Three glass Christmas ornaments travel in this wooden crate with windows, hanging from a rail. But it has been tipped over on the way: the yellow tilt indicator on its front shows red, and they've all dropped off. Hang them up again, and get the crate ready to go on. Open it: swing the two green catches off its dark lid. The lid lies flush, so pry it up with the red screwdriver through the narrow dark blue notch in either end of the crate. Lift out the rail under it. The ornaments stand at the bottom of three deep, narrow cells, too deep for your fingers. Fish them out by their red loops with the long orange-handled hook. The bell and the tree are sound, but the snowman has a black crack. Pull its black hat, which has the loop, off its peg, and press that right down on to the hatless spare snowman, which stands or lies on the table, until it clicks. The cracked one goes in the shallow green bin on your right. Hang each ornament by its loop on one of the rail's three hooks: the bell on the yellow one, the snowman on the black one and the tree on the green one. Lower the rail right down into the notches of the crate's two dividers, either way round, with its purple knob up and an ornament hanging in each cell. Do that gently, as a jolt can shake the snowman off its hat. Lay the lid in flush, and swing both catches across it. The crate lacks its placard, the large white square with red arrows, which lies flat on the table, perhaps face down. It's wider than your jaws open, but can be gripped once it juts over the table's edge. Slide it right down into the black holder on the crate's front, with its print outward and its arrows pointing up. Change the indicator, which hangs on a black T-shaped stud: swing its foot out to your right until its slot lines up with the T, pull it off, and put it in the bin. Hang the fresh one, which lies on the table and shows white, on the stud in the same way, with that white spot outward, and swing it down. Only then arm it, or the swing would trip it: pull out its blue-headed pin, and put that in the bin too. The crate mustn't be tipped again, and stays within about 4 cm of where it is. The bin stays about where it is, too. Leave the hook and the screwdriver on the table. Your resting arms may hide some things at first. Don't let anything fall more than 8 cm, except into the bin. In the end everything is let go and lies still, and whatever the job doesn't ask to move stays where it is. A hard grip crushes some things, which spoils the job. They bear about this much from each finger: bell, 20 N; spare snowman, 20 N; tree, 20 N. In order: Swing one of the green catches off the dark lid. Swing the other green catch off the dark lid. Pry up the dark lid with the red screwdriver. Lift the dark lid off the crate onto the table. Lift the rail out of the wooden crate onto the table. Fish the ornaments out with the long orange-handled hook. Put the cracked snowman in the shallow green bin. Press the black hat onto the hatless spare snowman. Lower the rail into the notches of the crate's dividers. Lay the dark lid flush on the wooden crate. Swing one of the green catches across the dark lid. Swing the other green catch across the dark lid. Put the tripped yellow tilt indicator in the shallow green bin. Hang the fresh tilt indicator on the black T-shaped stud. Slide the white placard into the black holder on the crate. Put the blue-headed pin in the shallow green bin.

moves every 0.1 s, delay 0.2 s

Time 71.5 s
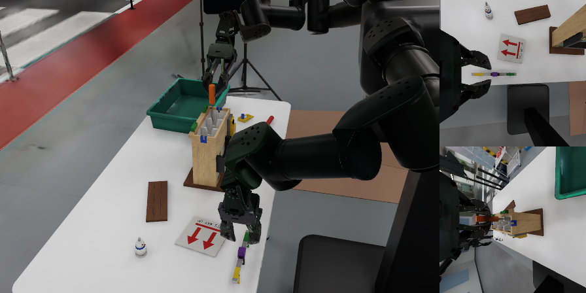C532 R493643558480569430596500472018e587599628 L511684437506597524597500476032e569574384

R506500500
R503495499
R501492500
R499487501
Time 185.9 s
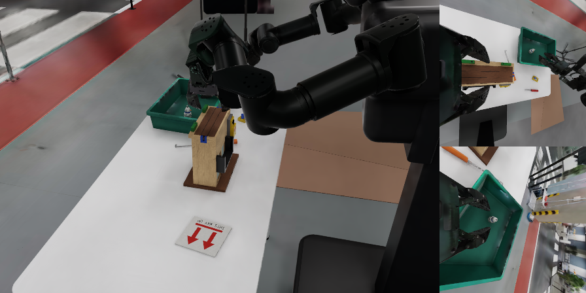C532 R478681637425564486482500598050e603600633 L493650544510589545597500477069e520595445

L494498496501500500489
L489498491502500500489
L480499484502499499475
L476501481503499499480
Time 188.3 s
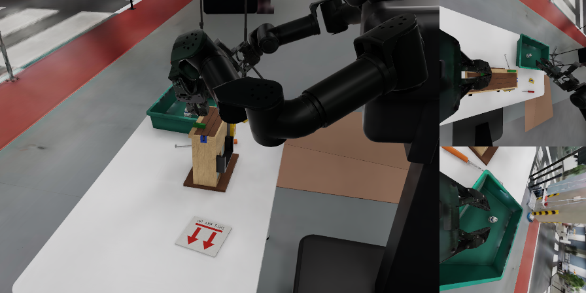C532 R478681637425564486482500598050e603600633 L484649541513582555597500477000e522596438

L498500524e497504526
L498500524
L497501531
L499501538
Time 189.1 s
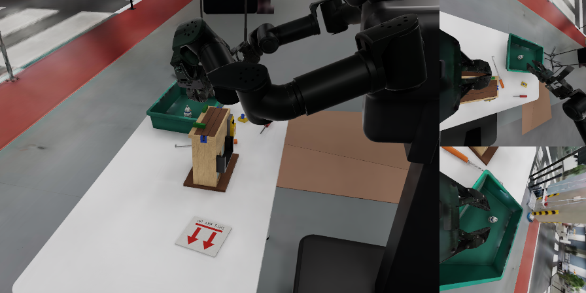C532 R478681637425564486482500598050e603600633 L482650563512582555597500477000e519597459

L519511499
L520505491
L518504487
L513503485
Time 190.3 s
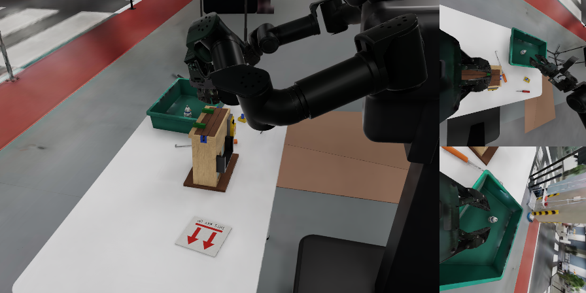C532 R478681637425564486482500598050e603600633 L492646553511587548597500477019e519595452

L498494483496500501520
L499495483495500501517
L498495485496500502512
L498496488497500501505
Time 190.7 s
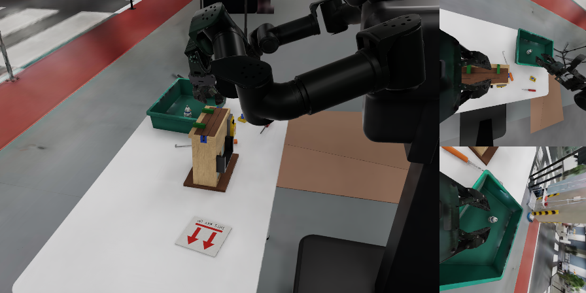C532 R478681637425564486482500598050e603600633 L492644546510590542597500477040e518591449

L498498489497499501500
L498498493
L499498494498500501507
L499498492498500501507
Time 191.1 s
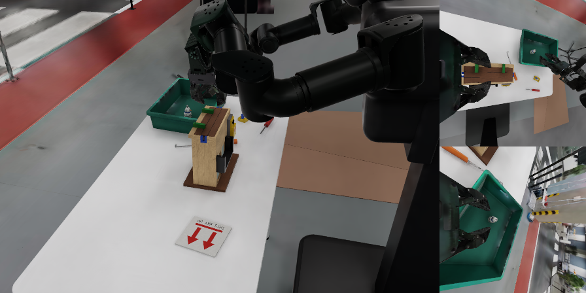C532 R478681637425564486482500598050e603600633 L492643543509591539597500477043e517588447

L498498492498500501505
L498498492
L499499495
L499500497
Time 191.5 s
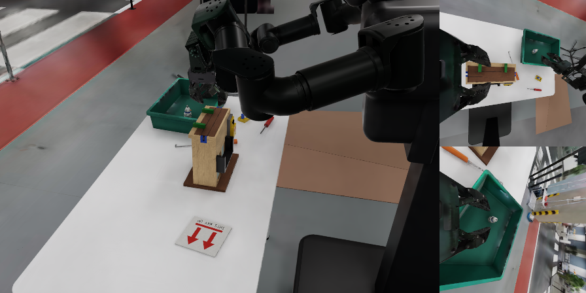C532 R478681637425564486482500598050e603600633 L492642540509592537597500477049e517587446

Le499495500
Le499495500
L497499499
L498500499
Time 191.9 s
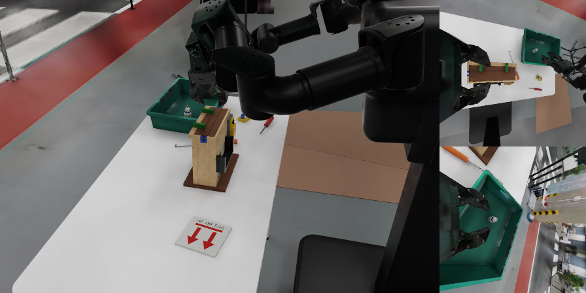C532 R478681637425564486482500598050e603600633 L492642540509592537597500477049e517586446

L498501499
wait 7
R503498494499500502500
R507496488498500504500
R518494475497501508500
R525492465496502511500
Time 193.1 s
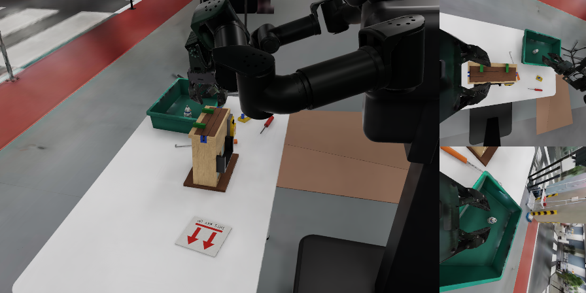C532 R479679635423562485482501598050e607600634 L492642539509592537597500477049e517586445

R535497456495502512500
R538500453494503513500
R542506451494504512500
R543509450495505511500
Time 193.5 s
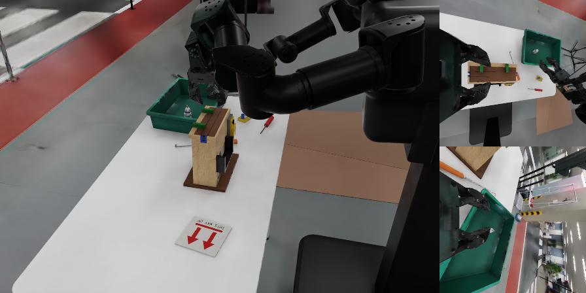C532 R490673618409540487487503599050e619601635 L492642539509592537597500477049e517586445

R542510450496506511500
R540510449497507511500
R537510447497507511500
R535509446498508511500e515543471
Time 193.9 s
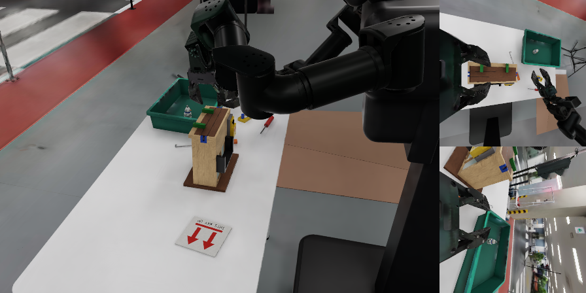C532 R503673602403524495496504600050e626607631 L492642539509592537597500477049e517586445

R531509446499509511500e514547464
R528508447499510511500
R521504446501510511500
R518502444502510511500
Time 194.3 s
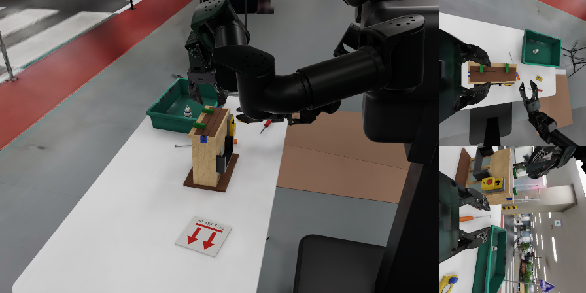C532 R515674581400505508508503600050e630623618 L492642539509592537597500477049e517586445

R512500447502509509500
R508499451503509508500
R505498465502506506500e502521459
R502500476501504503500e503513470
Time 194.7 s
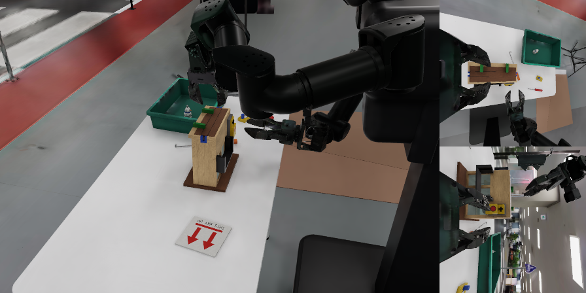C532 R520673560403489521521500598050e630637601 L492642539509592537597500477049e517586445

R502502492501503501500
R500501497
hold
hold
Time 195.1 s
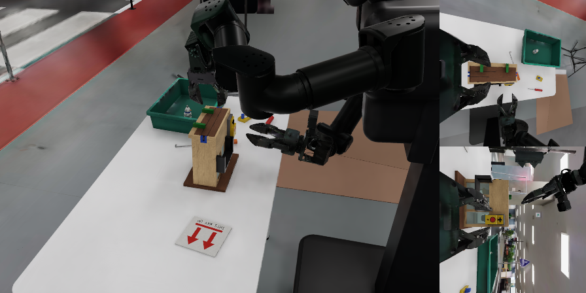C532 R521673554404486524524499597050e630642592 L492642539509592537597500477049e517586445

hold
R495499502
R490499503499500499500
R484497504
R483495504
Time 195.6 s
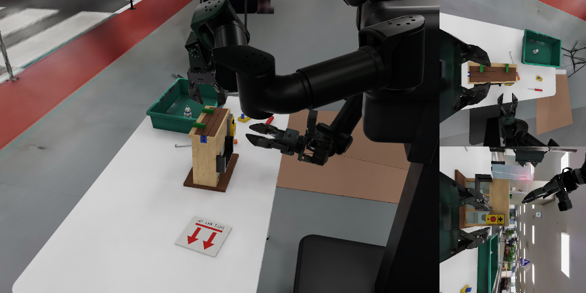C532 R518673555404487524524500597050e629642592 L492642539509592537597500477049e517586445

R484495504
R490497502
R492498501
R491499501
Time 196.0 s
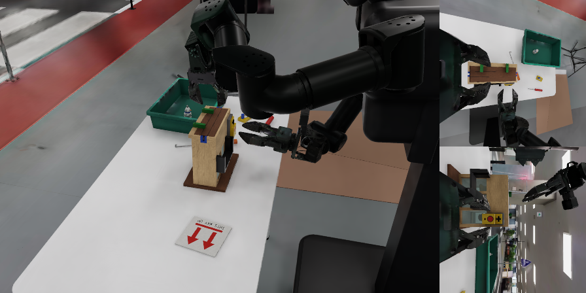C532 R514672556404487524524500597050e627642592 L492642539509592537597500477049e517586445

R491498502
R493498502
R493498501
R492498501
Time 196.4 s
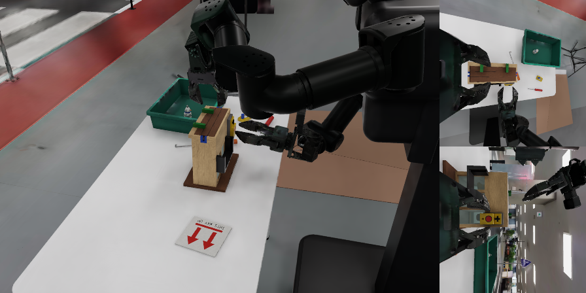C532 R511672557404487524524500597050e626642592 L492642539509592537597500477049e517586445

R492498501
R495499501
R498499500
hold
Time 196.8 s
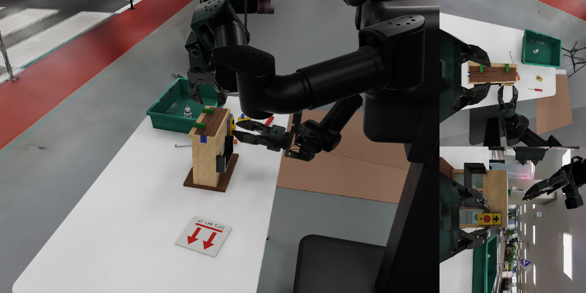C532 R509672557404487524524500597050e625642592 L492642539509592537597500477049e517586445

hold
R499499500500500500492
R499499500500500500492
R499499500500500500484
R499499500500500500484
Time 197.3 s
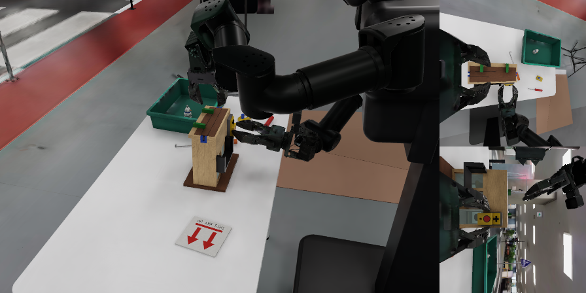C532 R509672557404487524524500597043e624642592 L492642539509592537597500477049e517586445

R499499500500500500485
R500500500500500500491
R500500500500500500492
R499500500500500500492
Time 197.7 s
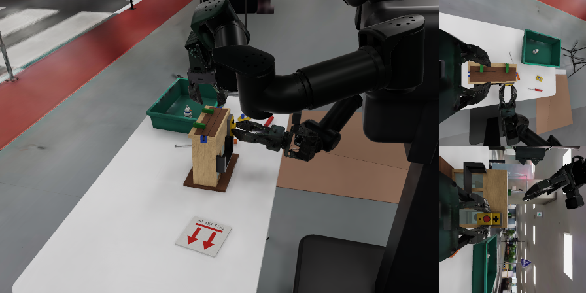C532 R509672557404487524524500597036e624642592 L492642539509592537597500477049e517586445

R499499500
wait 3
R500499501506500499490
R500499502511500497490
R501499505521499495490
R501499506528499493490
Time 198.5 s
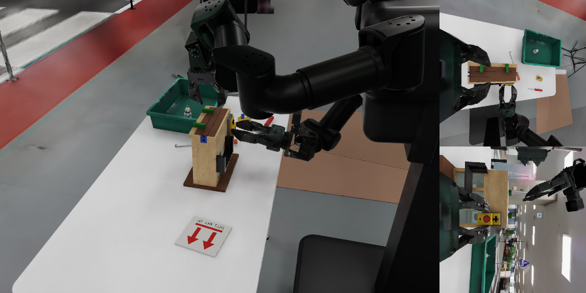C532 R509671558403487523524487596036e625641596 L492642539509592537597500477049e517586445

R501498506531499492490
R501497506531500492490
R501496505531499492490
R501495505531499492490e506492512
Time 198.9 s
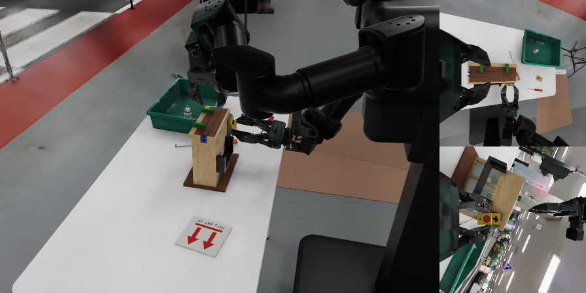C532 R510671560402489517520444580036e627637603 L492642539509592537597500477049e517586445

R501495505532499492490e504494509
R501494504531500492490
R501494503531500492490
R500494502531499492490
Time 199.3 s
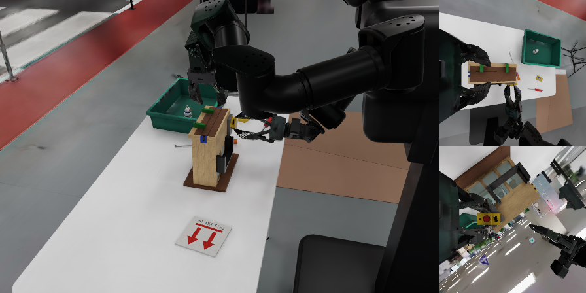C532 R510669562401494512511411545036e626634607 L492642539509592537597500477049e517586445

R500494501530499492490
R500494500529499492490
R500495500522499495490
R499497499515499497490
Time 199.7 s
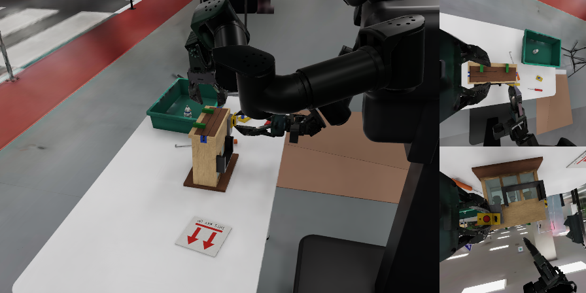C532 R510666563401501511500400505036e621633609 L492642539509592537597500477049e517586445

R499499499508500498490e494501499
Re501502498
hold
hold
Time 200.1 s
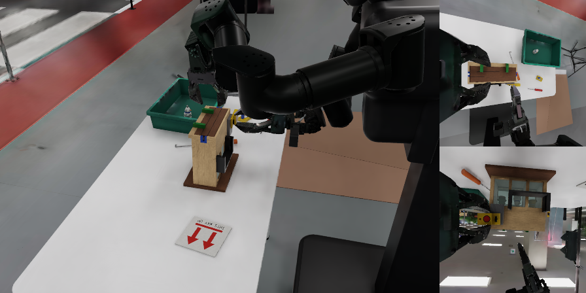C532 R510666562401502511497400494036e616633610 L492642539509592537597500477049e517586445

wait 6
R500500501497500501490
R500500501494500502490
R500500502496500501490
hold
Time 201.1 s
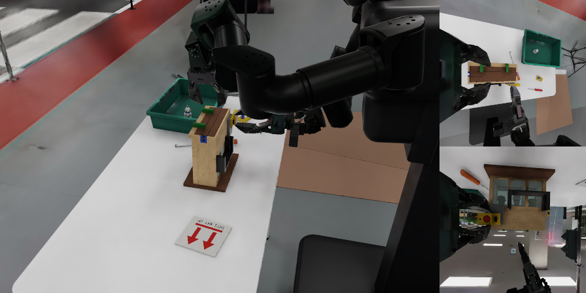C532 R510666562401501510499400499036e618633609 L492642539509592537597500477049e517586445

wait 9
R501499501
R502499500
R502499500
R503499500
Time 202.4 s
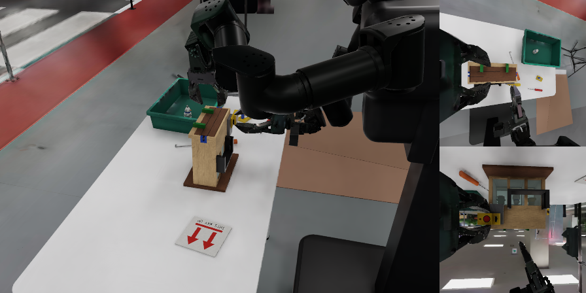C532 R510666563401502510498400500036e619633609 L492642539509592537597500477049e517586445

R504499499
R504500499e509502497
R505500499e510502497
R505500499
R506500499
